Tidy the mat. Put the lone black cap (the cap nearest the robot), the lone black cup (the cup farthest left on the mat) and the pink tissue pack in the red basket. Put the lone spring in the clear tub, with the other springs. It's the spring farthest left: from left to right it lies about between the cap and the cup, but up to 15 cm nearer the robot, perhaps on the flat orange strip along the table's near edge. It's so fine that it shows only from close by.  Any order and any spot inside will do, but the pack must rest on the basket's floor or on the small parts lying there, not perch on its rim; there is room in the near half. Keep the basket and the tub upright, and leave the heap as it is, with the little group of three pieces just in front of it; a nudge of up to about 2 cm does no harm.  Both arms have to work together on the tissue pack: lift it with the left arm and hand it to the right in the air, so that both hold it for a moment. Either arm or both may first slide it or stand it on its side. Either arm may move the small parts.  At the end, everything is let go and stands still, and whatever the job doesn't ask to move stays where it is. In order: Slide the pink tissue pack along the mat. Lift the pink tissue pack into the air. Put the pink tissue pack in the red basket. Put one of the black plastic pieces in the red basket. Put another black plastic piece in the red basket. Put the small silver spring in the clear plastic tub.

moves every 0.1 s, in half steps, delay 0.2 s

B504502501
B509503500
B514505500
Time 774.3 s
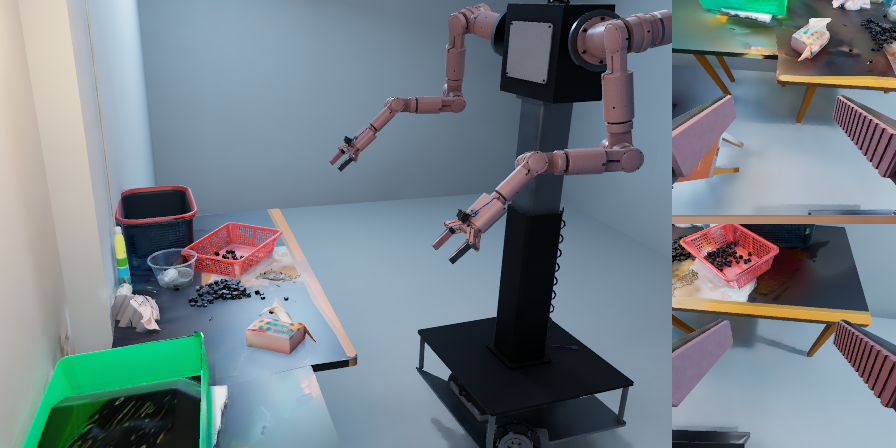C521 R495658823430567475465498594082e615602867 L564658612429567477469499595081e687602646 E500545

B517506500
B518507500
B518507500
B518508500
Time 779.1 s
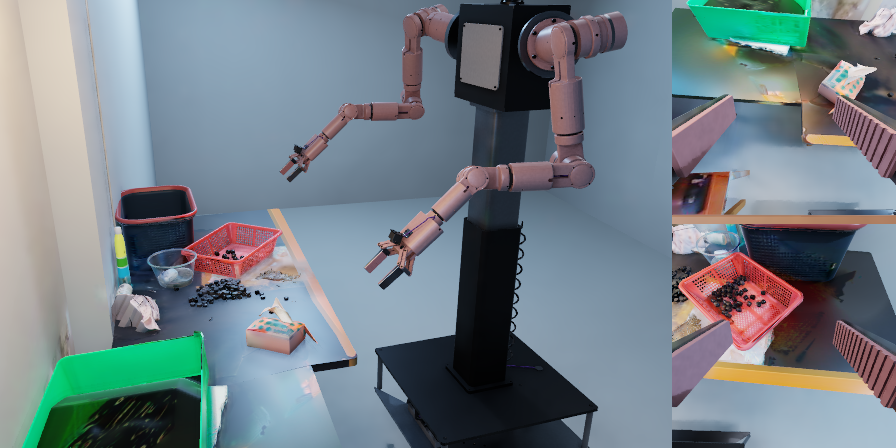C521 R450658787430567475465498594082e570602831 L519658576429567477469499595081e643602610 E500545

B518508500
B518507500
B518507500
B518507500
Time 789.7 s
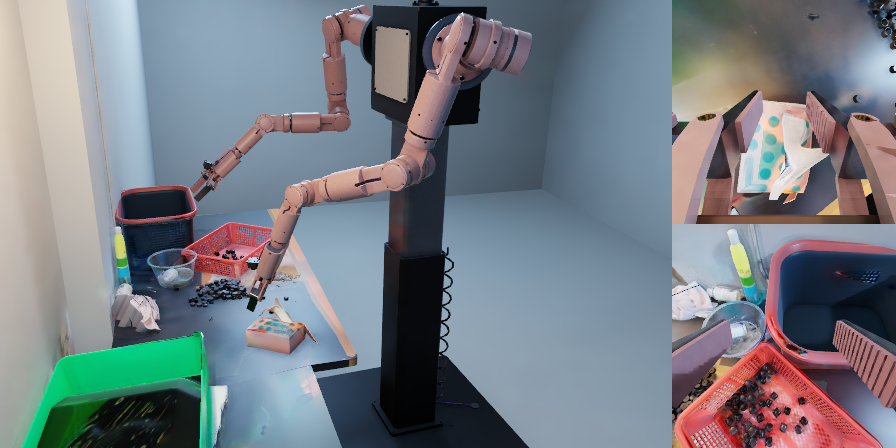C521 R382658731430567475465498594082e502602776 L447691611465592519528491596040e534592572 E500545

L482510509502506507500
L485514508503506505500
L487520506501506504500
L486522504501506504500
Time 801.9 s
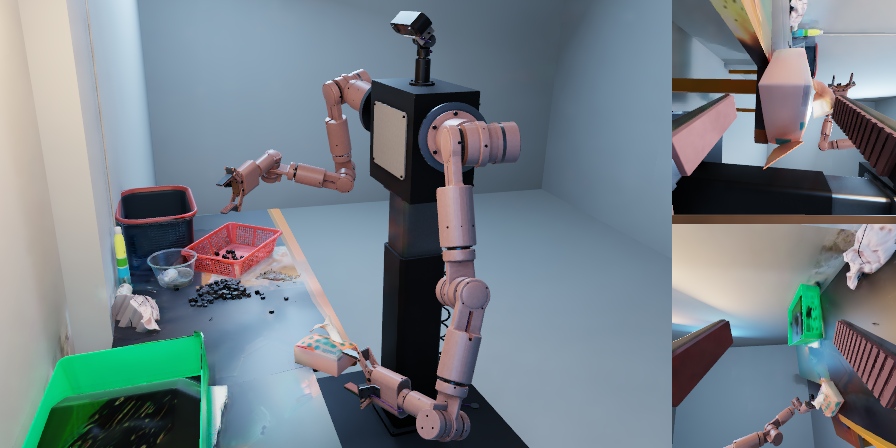C521 R415643681462516409504599516082e506653765 L504708569435510575494400508080e567641528 E500545

L485500514
L483500520
L482496522
L484500516
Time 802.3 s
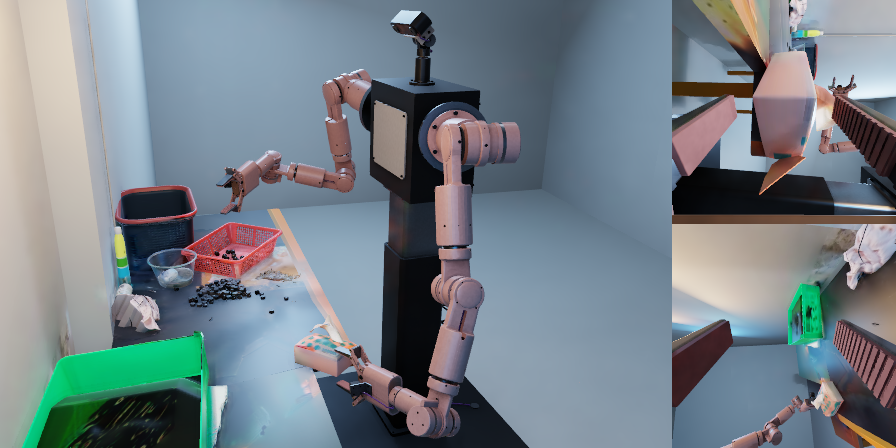C521 R415644681463516409503599516082e506652765 L499708572435509575494400508080e564641530 E500545

L484500516e539512515
L481498519e565518520
L477502526e568518510
L496494532
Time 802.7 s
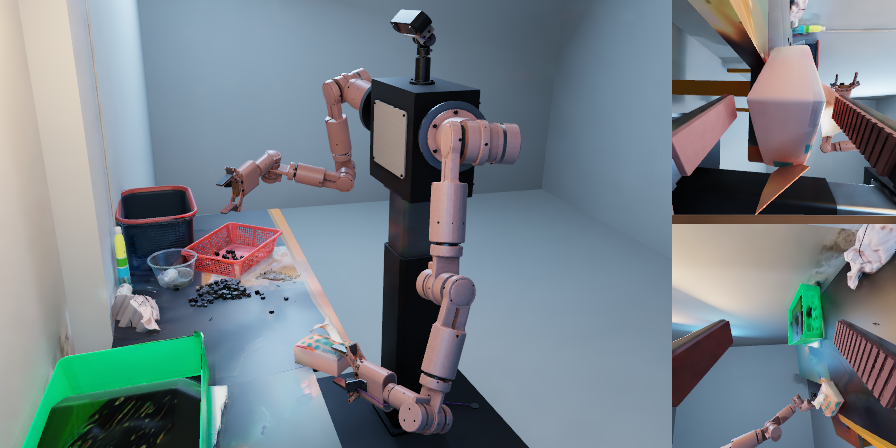C521 R415643681463516409503599516082e506652765 L495709575435510575495401509080e562642533 E500545

L499500510503500499460
L499498502502500501460
L500500500500500500460
L498498499500500500460e515504501
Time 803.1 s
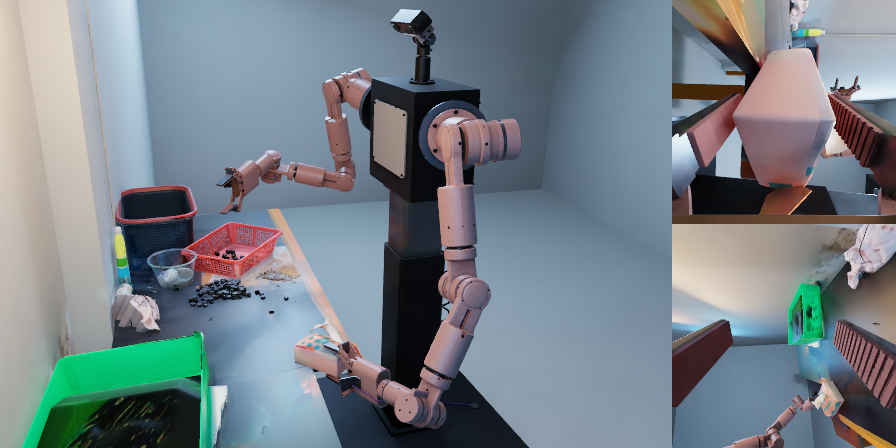C521 R415643681463516409503599516082e506652765 L494709579435509575494400507052e568644534 E500545

L500498500500500500460e513504500
L498500499500500500460e511502497
L500500500499500502460
L498474499e575506502
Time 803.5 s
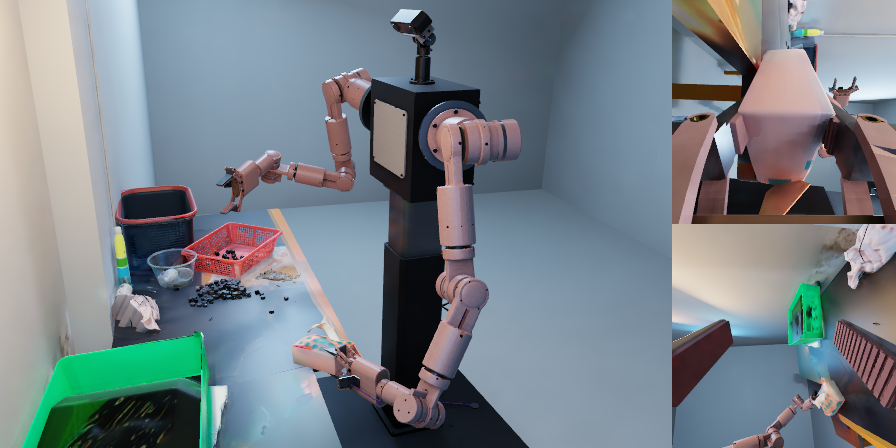C521 R415643681463516409503599516082e506652765 L494709578435509575494400506044e569644535 E500545

L500452500e622504501
L486440523503500499490e598502509
L457434541504498499490
L443432551506496502490
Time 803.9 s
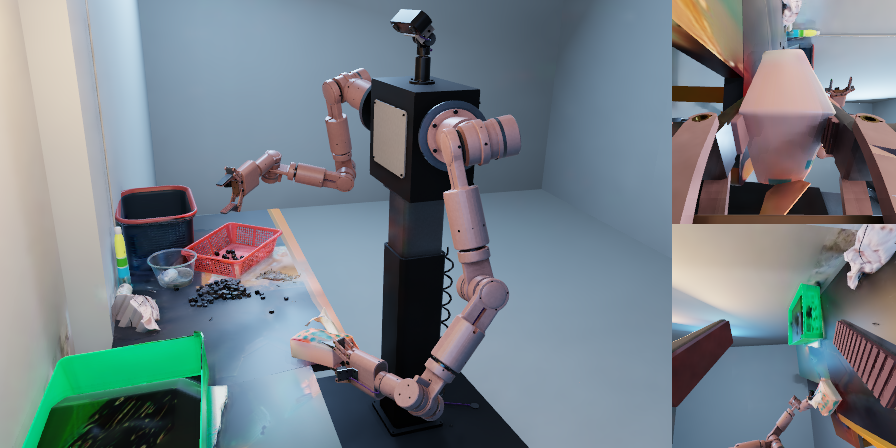C521 R415643681463516409503599516082e506652765 L491701579434509575494400507043e580644536 E500545

L442438552506496500490
L440438552508498501490
L439442551506496502490
L436440552506496502490
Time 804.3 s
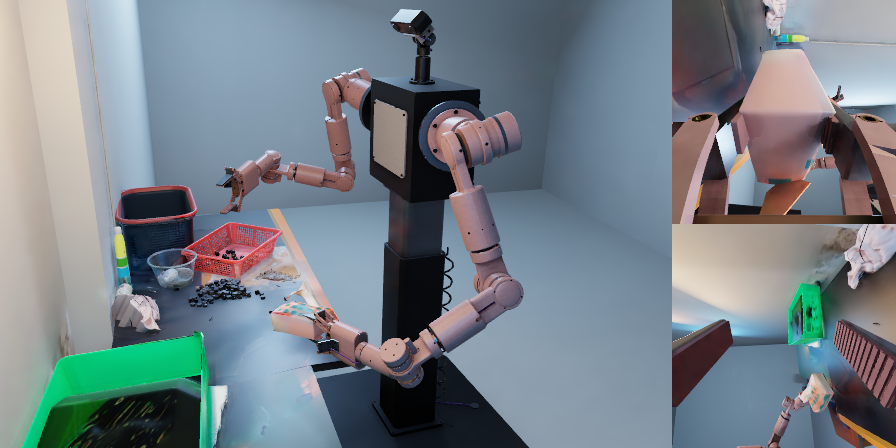C521 R415643681463516409503599516082e506652765 L479689589432506573494400502043e586645539 E500545

L438440553508498503490
L436442552506498502490
L434440552506496500490
L436440552508496501490e464512526
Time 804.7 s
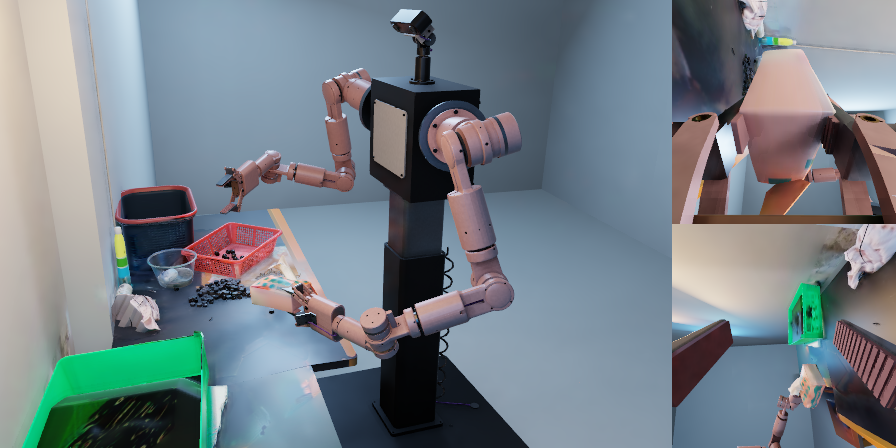C521 R415643681463516409503599516082e506652765 L463675601430501571494400496043e581647543 E500545

L437442555508498503490e459512528
L434440554506496502490
L434436554506496502490
L437438555506498502490
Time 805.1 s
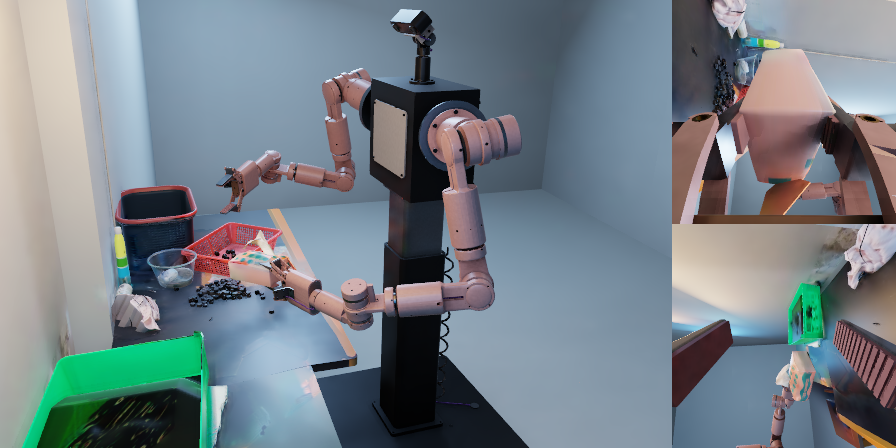C521 R415643681463516409503599516082e506652765 L451664611428498569495401491043e573648546 E500545

L435440554506498502490
L435438556506498502490e434498522
L435440554508498501490e432494526
L464464532
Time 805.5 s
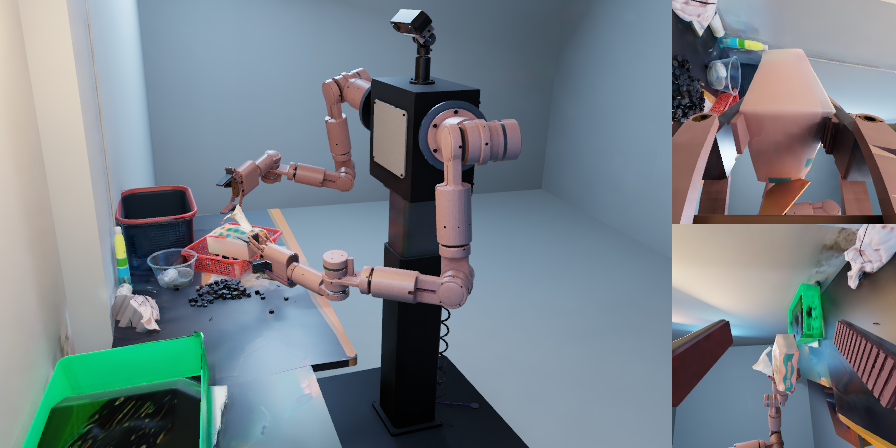C521 R415643681463516409503599516082e506652765 L434650624425494566495401486043e560648548 E500545

L490488509
hold
hold
R504504489e503498499
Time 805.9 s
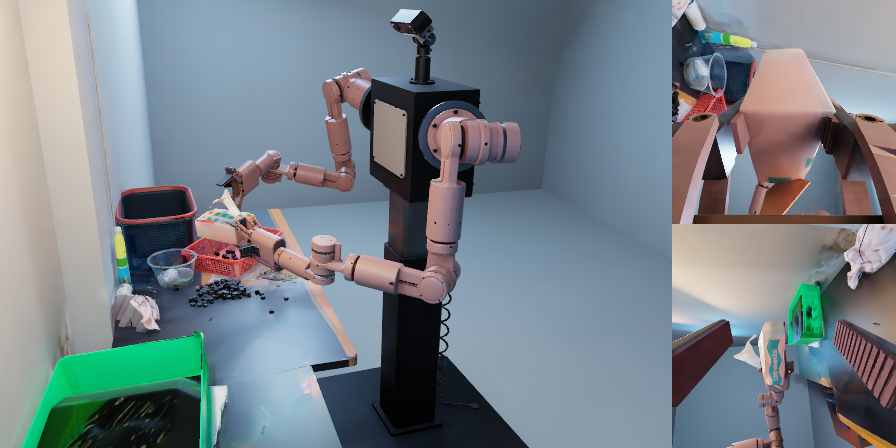C521 R415643681463516409503599516082e506652765 L430645629426492566496401484043e553647551 E500545

R515514461503500497500e511498491
R532522429506500494500e521496482
R549518404504500495500e529496476
R563504394e535494476
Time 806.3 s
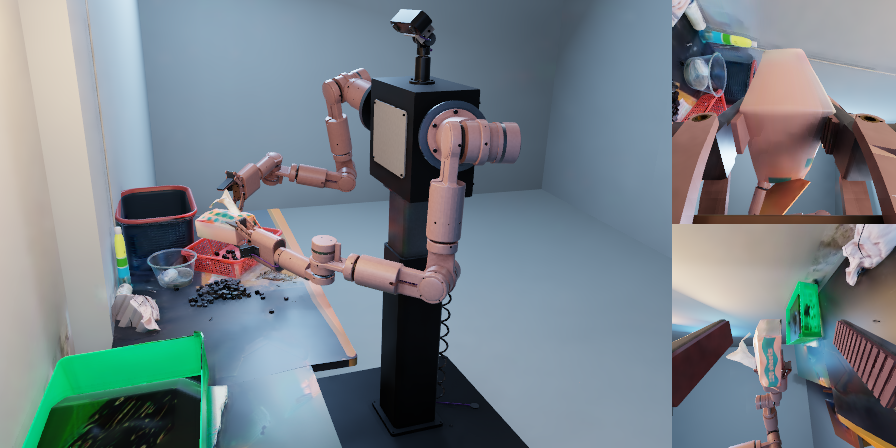C521 R417646675463519409505598518082e508651764 L430645629426492566496401484043e553647551 E500545

R571486395e534492475
R561470411499500504500e528492478
R553460429496500507500e524492485
R535472459494500504500e516494491
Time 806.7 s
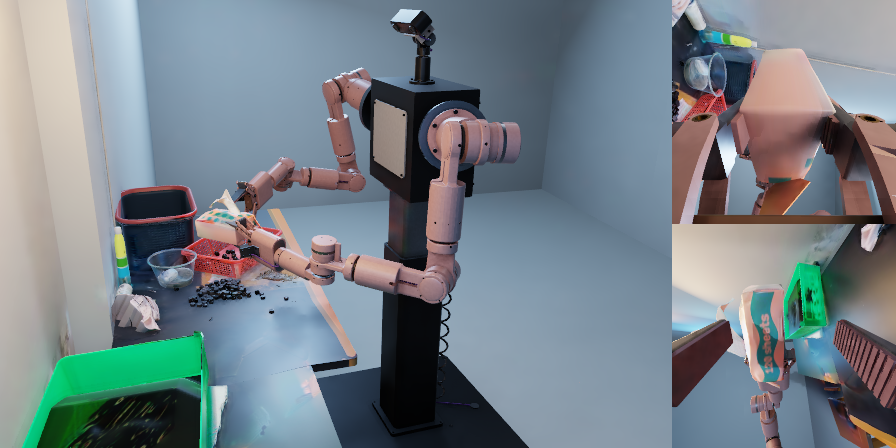C521 R431645651462520410505598519082e515650759 L430645629426492566496401484043e553647551 E500545

R516488484e508498496
hold
hold
hold
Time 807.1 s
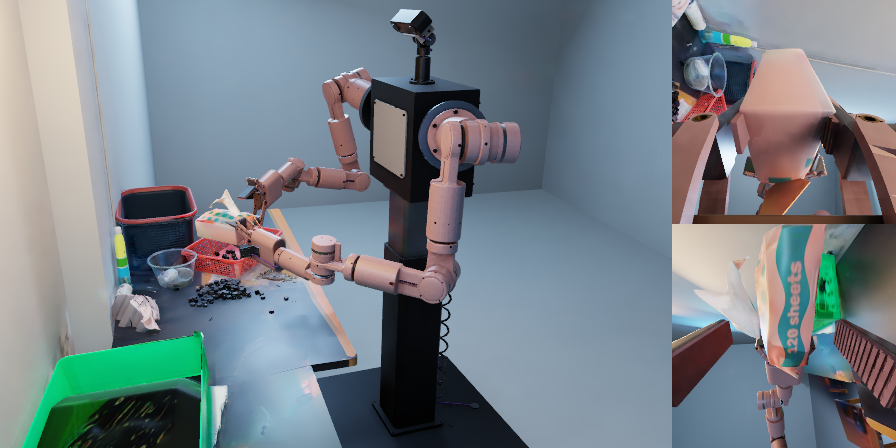C521 R436642646462517409504599517082e518650757 L430645629426492566496401484043e553647551 E500545

hold
R495502490
R490506480
R487504475
R489502477
R489502477
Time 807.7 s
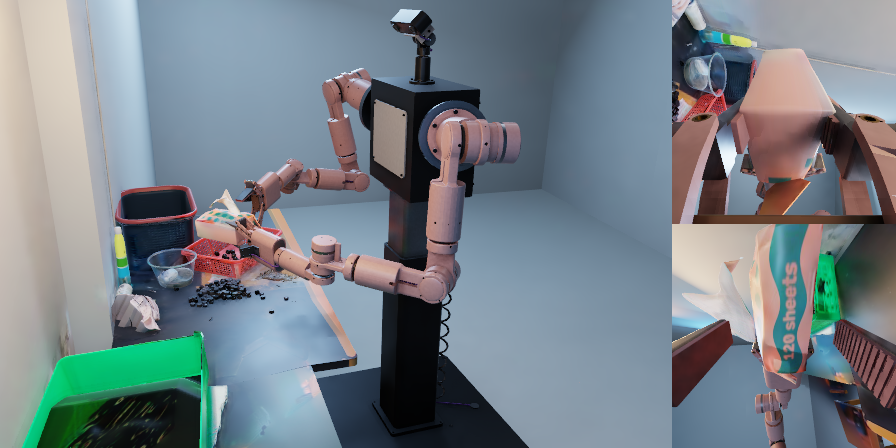C521 R434643644462517409504598517082e517649755 L430645629426492566496401484043e553647551 E500545

R489504475
R489504475
R489502477
R494500487502500501460
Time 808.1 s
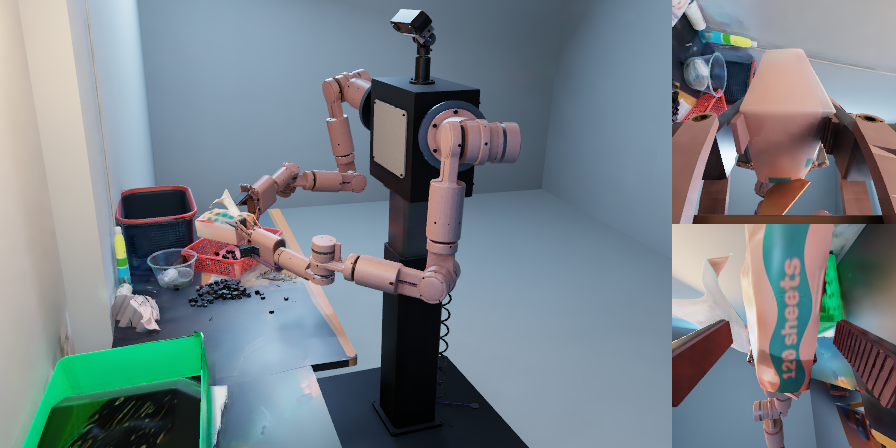C521 R432644638462517409504598517082e515649751 L430645629426492566496401484043e553647551 E500545

R499498497502500501460
R500498500500500500460
R500498500500500500460
R500498500500500500460
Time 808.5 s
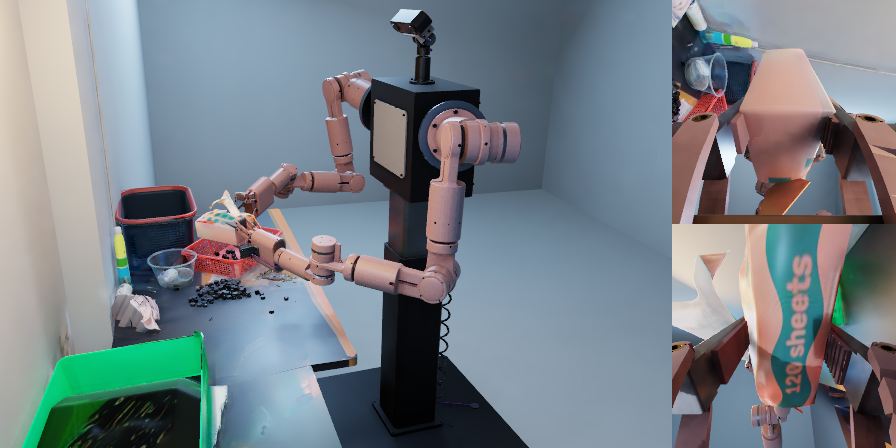C521 R431645636462518409503598518049e513649749 L429646629425492566496401484043e553647551 E500545

R500500500500500500460
R500500500500500500460
hold
hold
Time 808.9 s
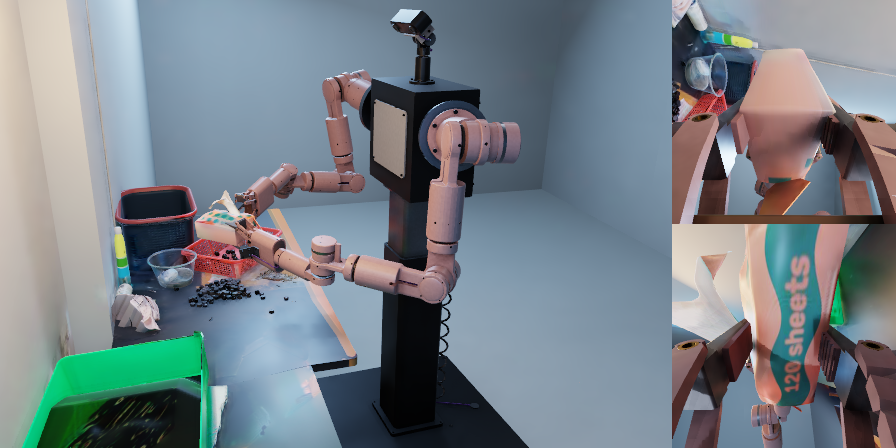C521 R431645636462518409504598518045e513649749 L429646629425492566496402483043e553647551 E500545

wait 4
L500498500500500500539
L500498500500500500539
L502498501500500500533
L500500500500500500515
hold
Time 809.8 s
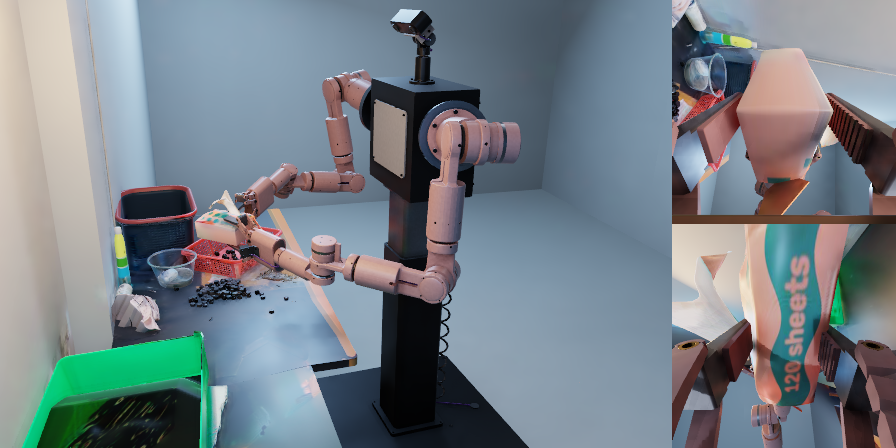C521 R431644636462518409504598518045e513649749 L429645629425492566497401484078e553647551 E500545

hold
hold
hold
R513468530 L529472476
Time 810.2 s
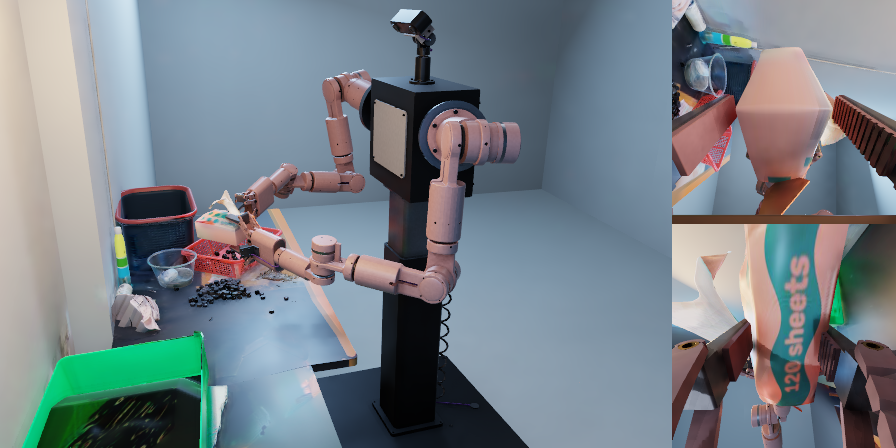C521 R431644636462518409504598518045e513649749 L430645629426492566497401484080e553646548 E500545

R525436557 L556444453
R511438556512500496490 L559444444
R495446547522500490490 L552446439
R489444545524502491490 L547446435
R487440544523502493490 L547442434
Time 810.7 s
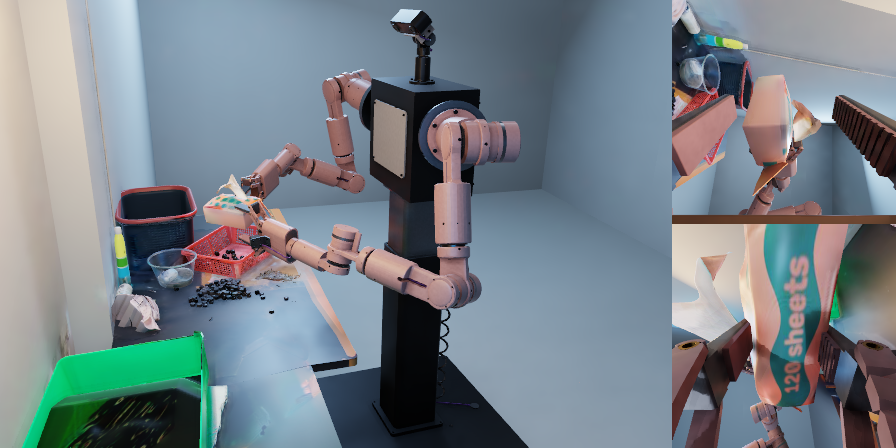C521 R434633647464528411509596526045e508648747 L440632616425491566497401484080e557637525 E500545

R486438544521502492490 L545442433
R492446544522500490490 L545446435
R488438542523500493490 L545446433
R489438540524502491490 L544444432
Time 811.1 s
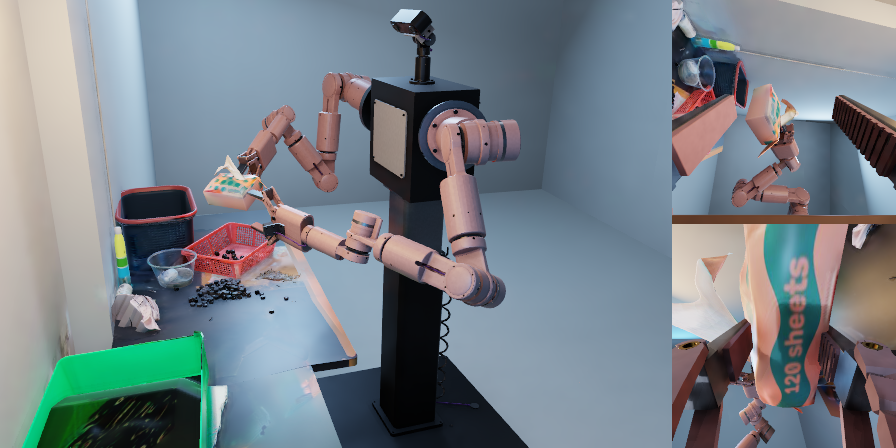C521 R433624656467545417516589542045e489643737 L449621604426491566497401484080e562625508 E500545

R491460520511502497490 L523470461
R495484503 L505496491
hold
hold
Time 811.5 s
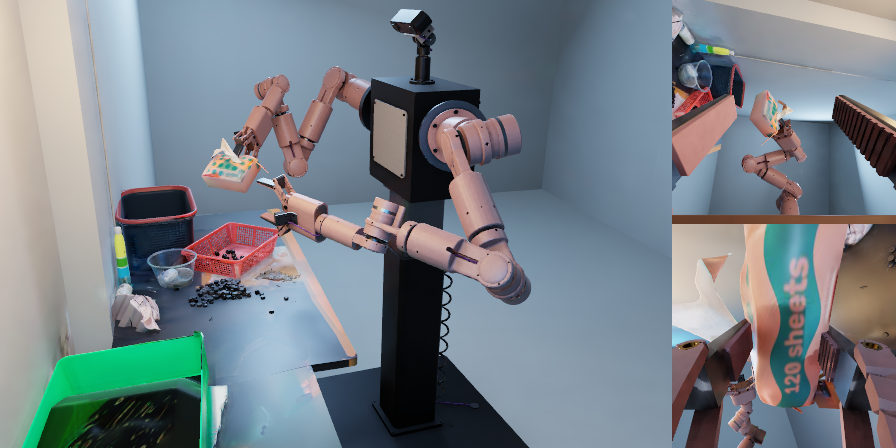C521 R431614662468556424520583553045e468630728 L456612593425492566497401484080e572617501 E500545

hold
R497506503e496500505
R491524514507498498490e490506522
R483552530516496497490e480510542
R476574547522496497490e476516566
R471594566529496495490e471516585
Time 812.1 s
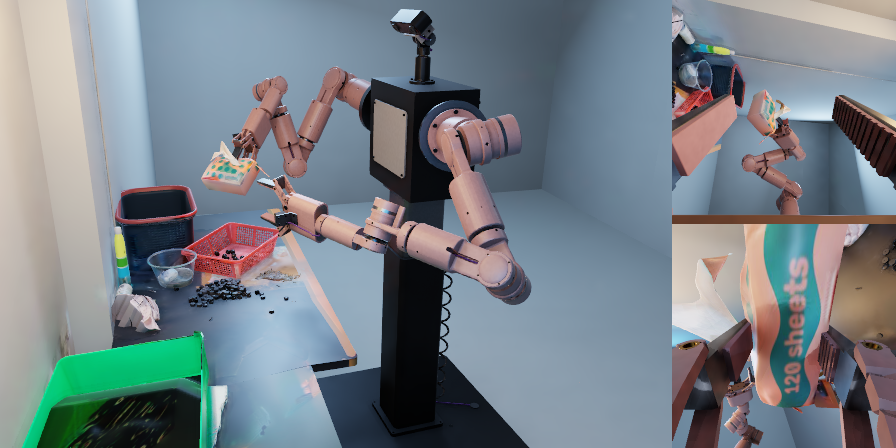C521 R430620665470561426520579557045e466632734 L456612593425492566497401484080e572617501 E500545

R469608587534496492490e468512603
R471616606535496489490e469506616
R472618628539498486490e473496626
R478612642539498484490e476484627
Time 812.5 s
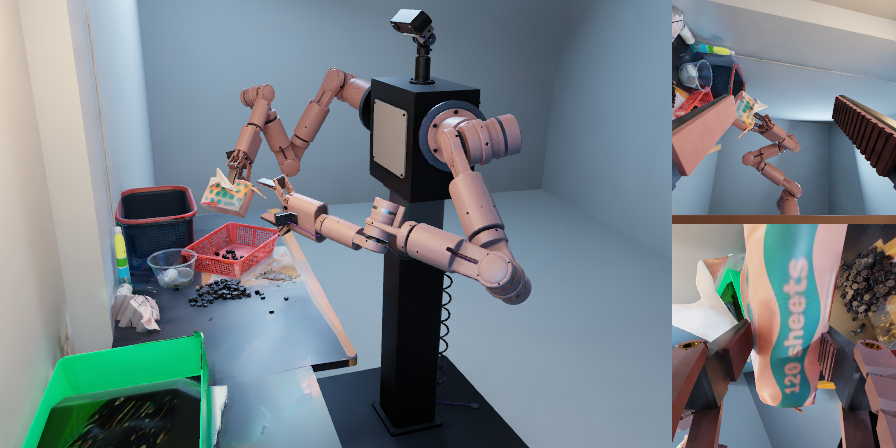C521 R423643683477578442522562575045e460633754 L456612593425492566497401484080e572617501 E500545

R481602658540500482490e479472630
R484588668541504480490e483458625
R488572667538506481490e489450614
R491552664535508482490e492444605
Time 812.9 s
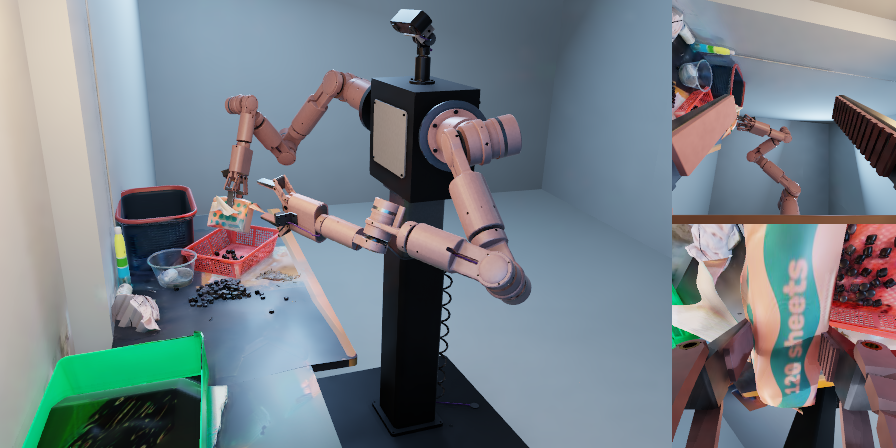C521 R419665716489594468529534589044e456628781 L456612593425492566497401484080e572617501 E500545

R497538653531508483490e495440591
R498522630525510487490e499444573
R500512608522510491490e499450554
R499504580515506492490e498462537
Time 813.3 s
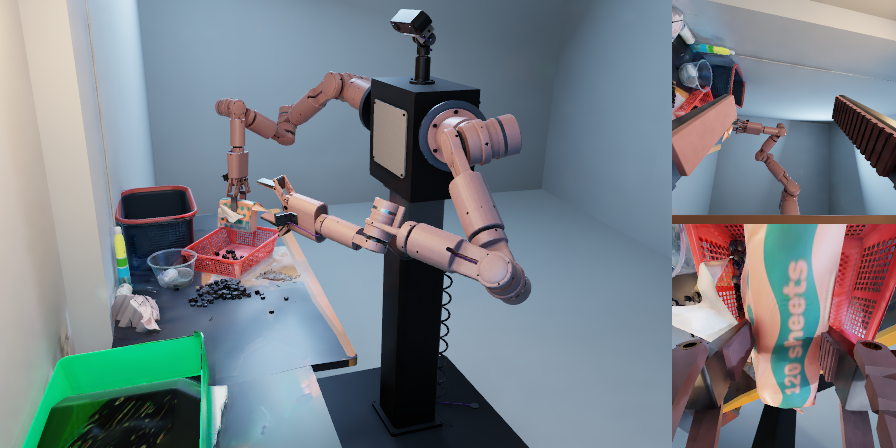C521 R419674744499599488536512592044e454619799 L456612593425492566497401484080e572617501 E500545

R499500546508504494490e499478521
R501500517e500492506
hold
hold
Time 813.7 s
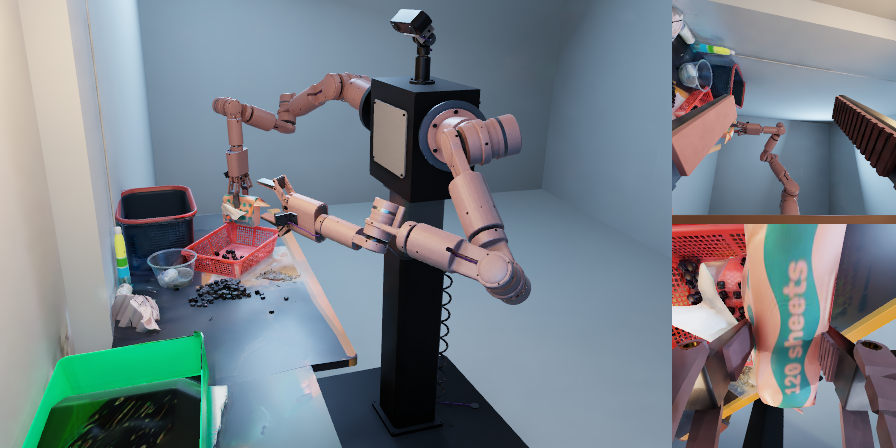C521 R418675759503600498541501591044e455612806 L456612593425492566497401484080e572617501 E500545

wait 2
R498512499
R498524499
R502526501
R502526501
R500526500
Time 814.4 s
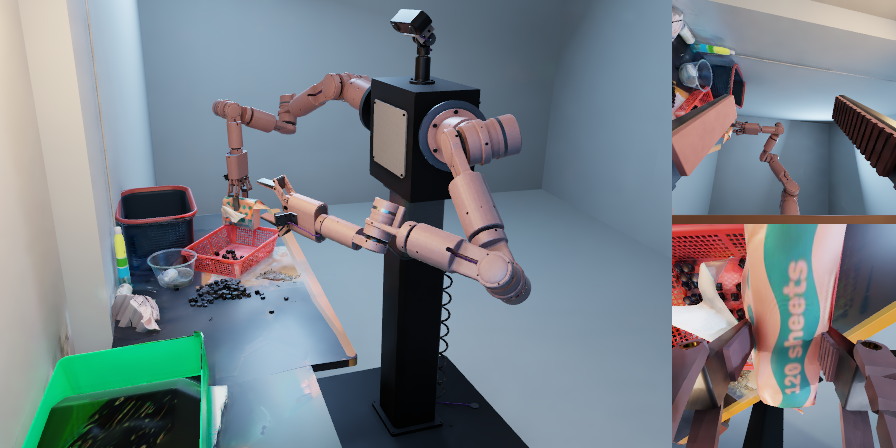C521 R418678759503600498541500591044e455613806 L456612593425492566497401484080e572617501 E500545

R501528498
R500528500
R502524501
R502524501
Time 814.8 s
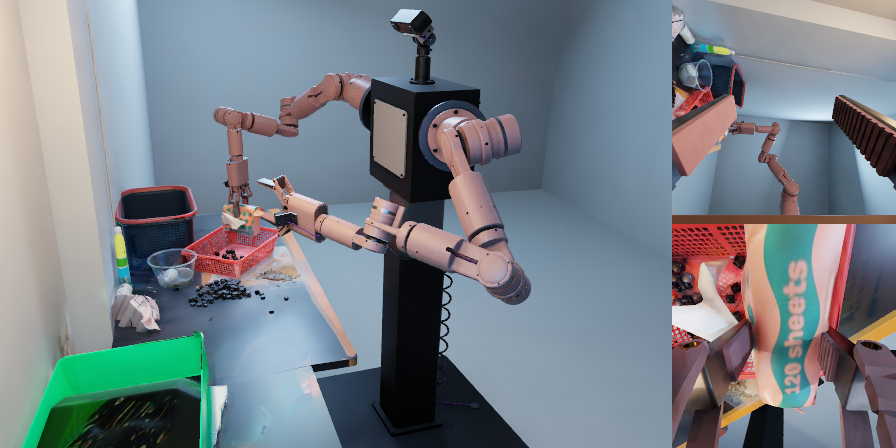C521 R418684759503600498541500591044e457615806 L456612593425492566497401484080e572617501 E500545

R500526500
R500526500
R502526501
R503526499499500502490
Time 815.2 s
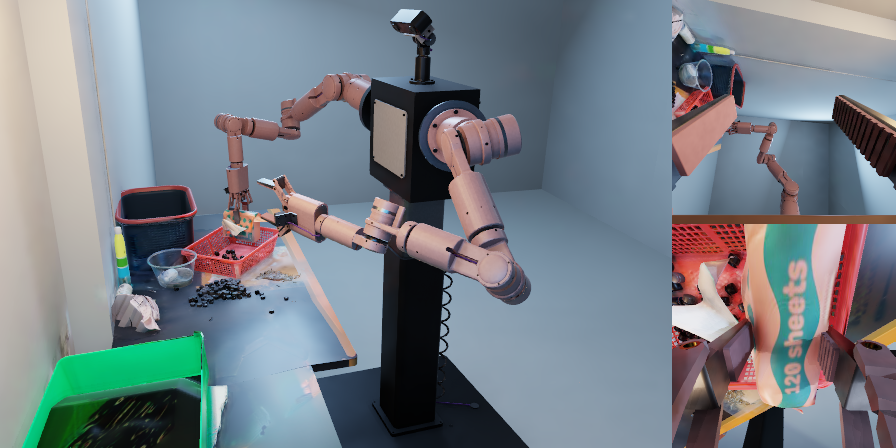C521 R418689759503600498541500591044e459617806 L456612593425492566497401484080e572617501 E500545

R501528498
R502528501
R502524501
R500516500
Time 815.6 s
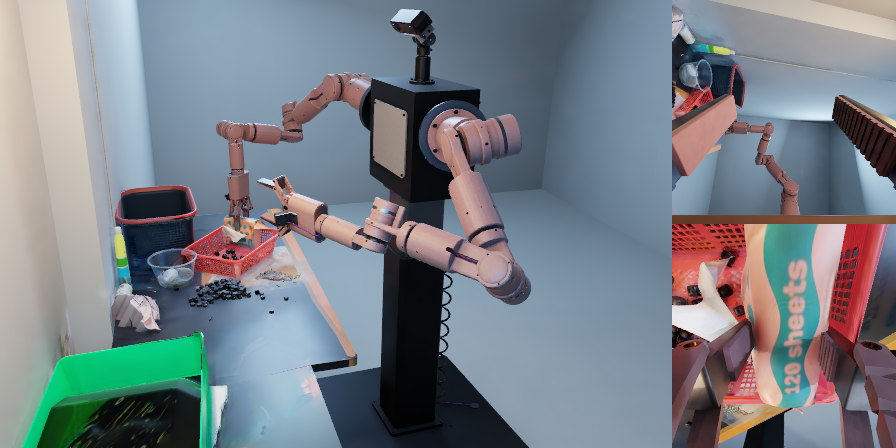C521 R418695759502600498541501591044e461620805 L456612593425492566497401484080e572617501 E500545

R500508500
R500508500
R500508500
R500504500500498500527
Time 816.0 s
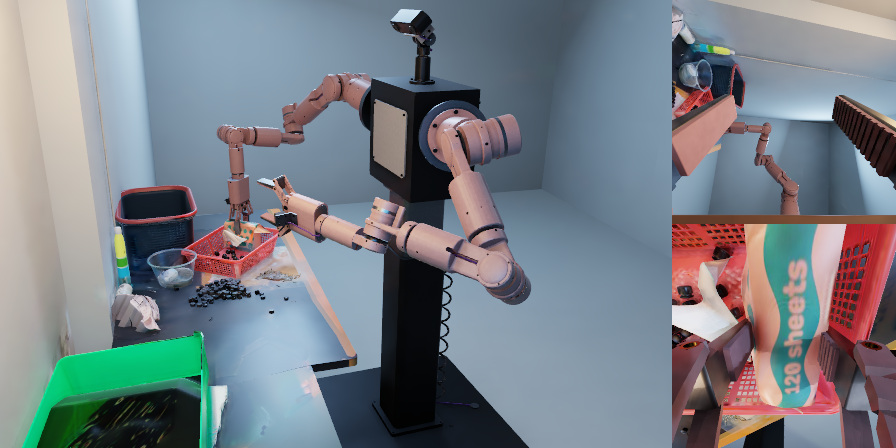C521 R418699759502600498541501591044e462621805 L456612593425492566497401484080e572617501 E500545

R500500500500498500527
R500500500502500501523
R500500500502500501506
hold
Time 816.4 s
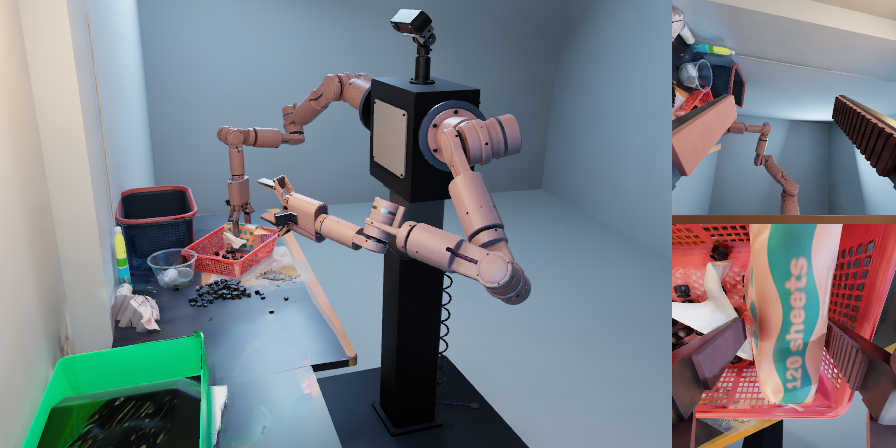C521 R418700759502600498540501592067e462621805 L456612593425492566497401484080e572617501 E500545

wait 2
R500452500
R500404500
R501396485499484502461
R508404469499468504461
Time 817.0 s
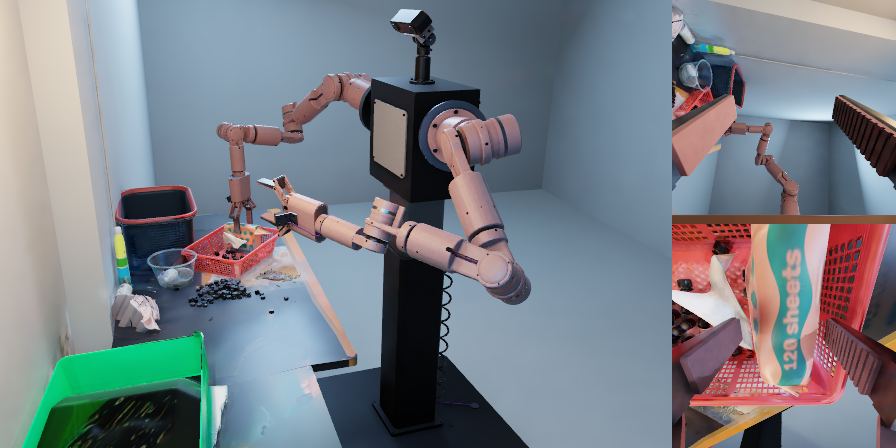C521 R419693759503600499540500592070e460619805 L456612593425492566497401484080e572617501 E500545

R513412454498464506472
R518418441498464506491
R519422430498464506500
R520428427498464506500
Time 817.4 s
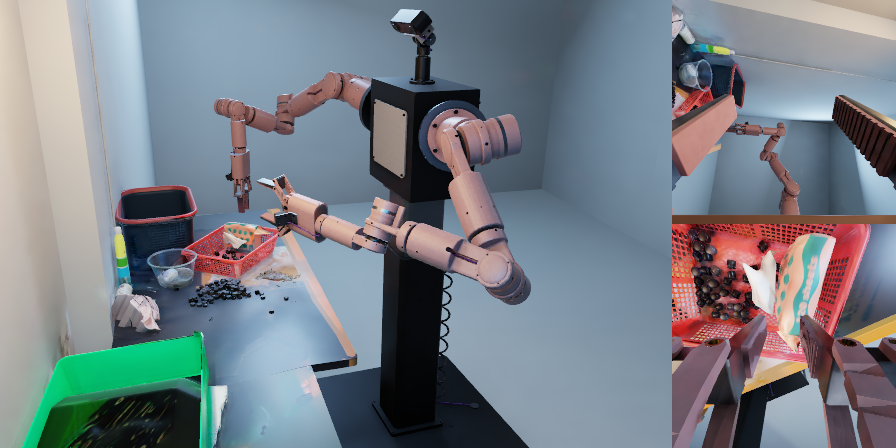C521 R422673751501600498519501598030e452612802 L456612593425492566497401484080e572617501 E500545

R523432423498464506500
R525432420499464504500
R513462454499480502500
R501490485e493486496
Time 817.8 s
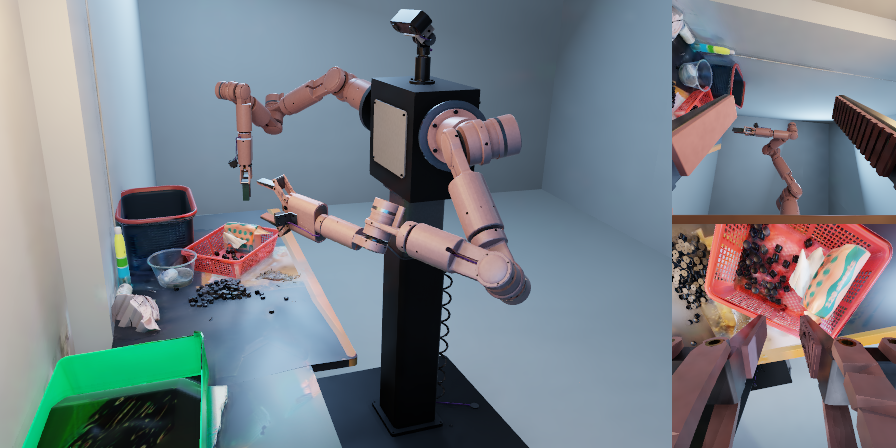C521 R427657736499600498492502600030e444608790 L455612593425492566497401484080e572617501 E500545

Re497490508
hold
hold
hold
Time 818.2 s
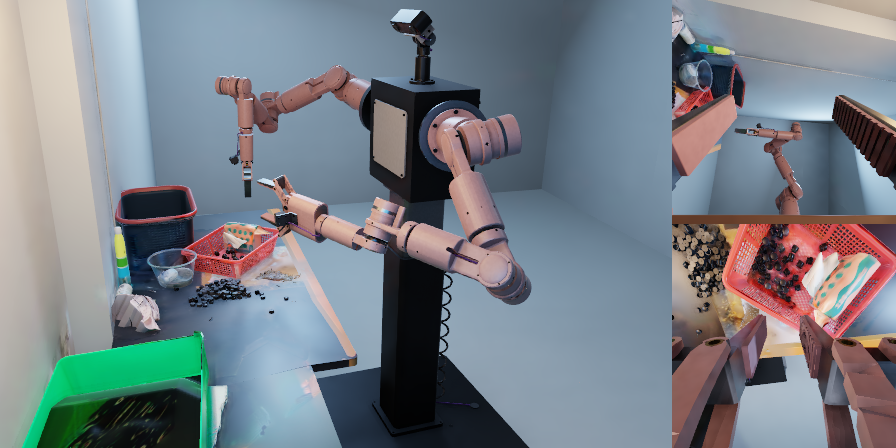C521 R429655732498600498485502599030e441606785 L456612593425492566497401484080e572617501 E500545

R499504491498500499500e501504496
R498518463494498498500e504516482
R494536429489494496500e507532460
R496556399485490493500e514546439
R502572380487488494500e520554420
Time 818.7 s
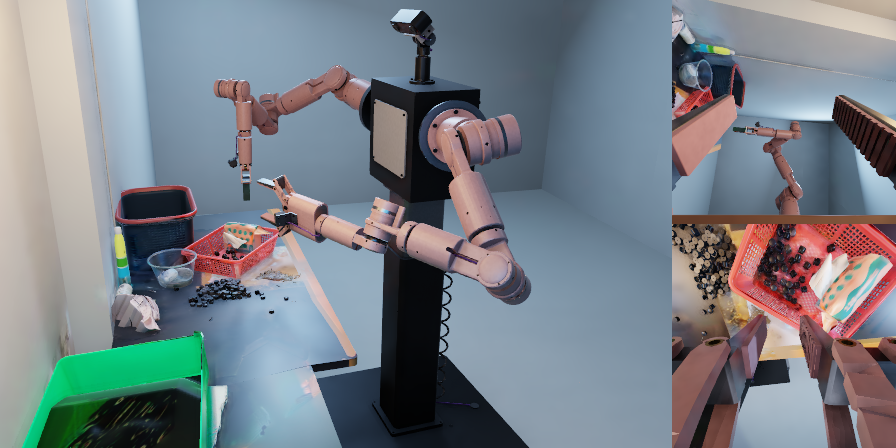C521 R427657726499600494485505599030e442609782 L456612593425492566497401484080e572617501 E500545

R512586365489484494500e530556403
R525598356493476496500e540554393
R543606358496470499500e552548389
R560606366499466504500e562542390
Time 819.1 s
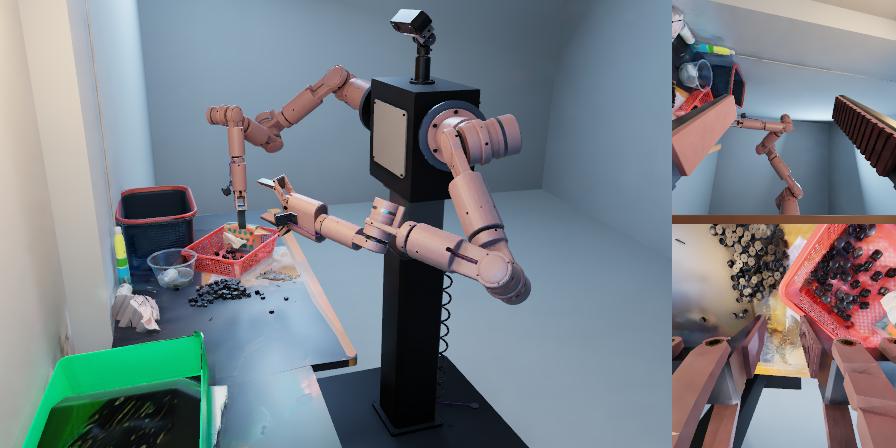C521 R428675700504599486474514596030e447620764 L456612593425492566497401484080e572617501 E500545

R573600377504460508500e568530392
R583590384507454511500e572518393
R580570398506454515500e571508408
R582552412504456514500e568502422
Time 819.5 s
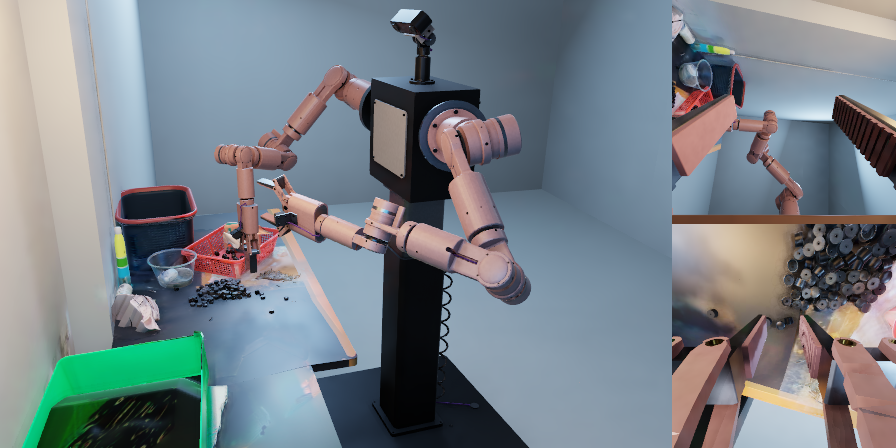C521 R439698672503599488448511584030e460627741 L456612593425492566497401484080e572617501 E500545

R572538431504460512500e559498437
R555524449503468509500e545494454
R534512469500482506500e525496475
R513502487499494502500e509498491
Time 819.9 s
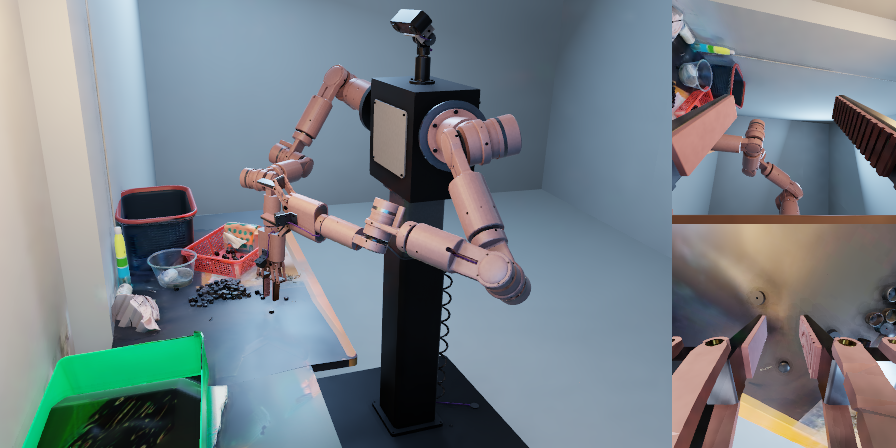C521 R455709655496600492423502564030e473628725 L456612593425492566497401484080e572617501 E500545

hold
hold
hold
hold
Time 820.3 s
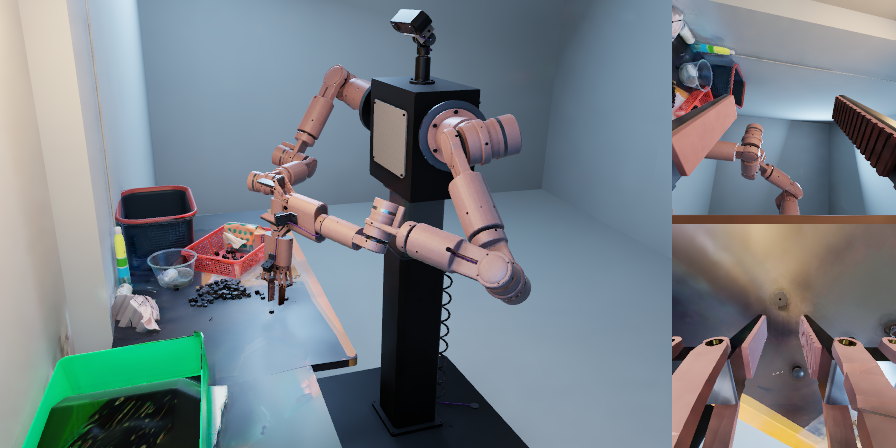C521 R457710653494599492420500560030e475628722 L456612593425492566497401484080e572617501 E500545

R499500497
R499500496
R499500496
R497502495
R497502495
R497500495
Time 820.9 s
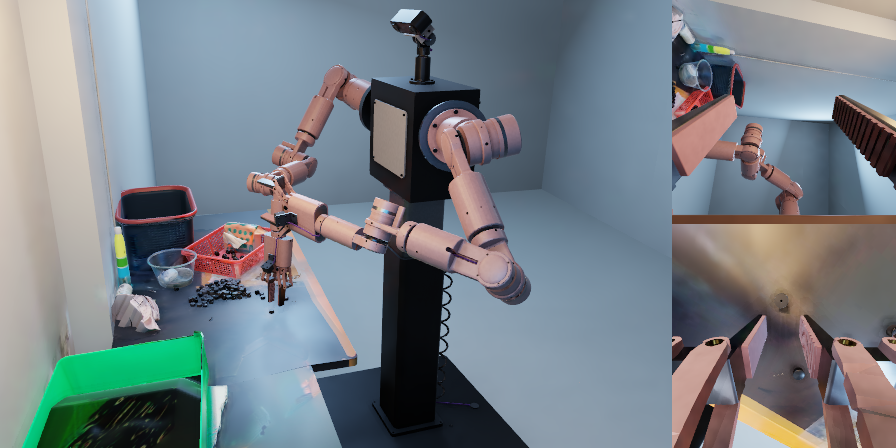C521 R457711652494600492420500560030e476627722 L456612593425492566497401484080e572617501 E500545

R497500495
R497500495
R497500497
R499500496
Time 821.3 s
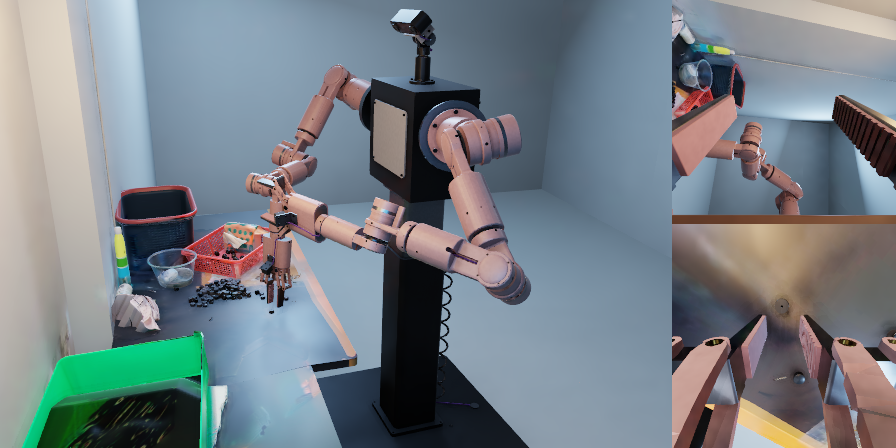C521 R457711651494600492420500560030e476627721 L456612593425492566497401484080e572617501 E500545

R499502496
R497502495
R497500497
R499500497
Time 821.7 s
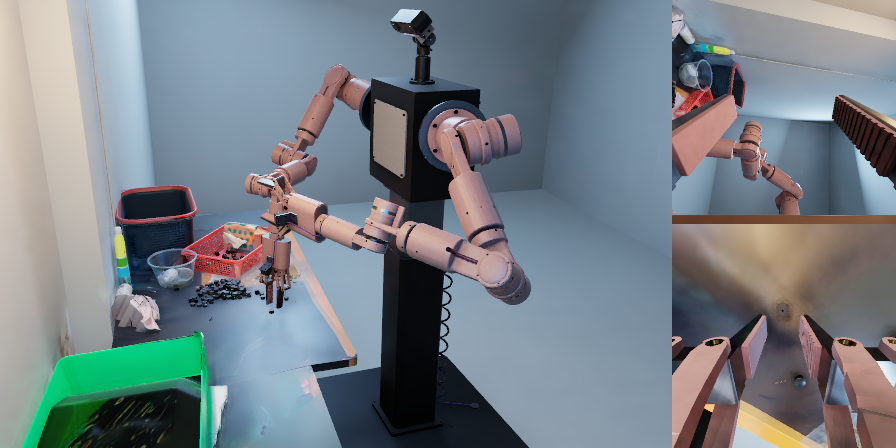C521 R456711650494600492420500560030e476626720 L456612593425492566497401484080e572617501 E500545

R499502496
R499504496
R499504497
R499502497
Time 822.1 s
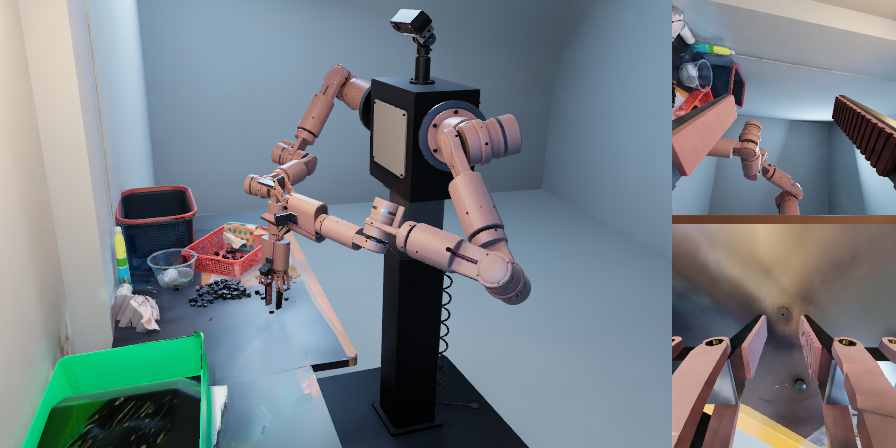C521 R456712649494600492420500560030e476625719 L456612593425492566497401484080e572617501 E500545

R499502496
R499504496
R499504497
R499502497
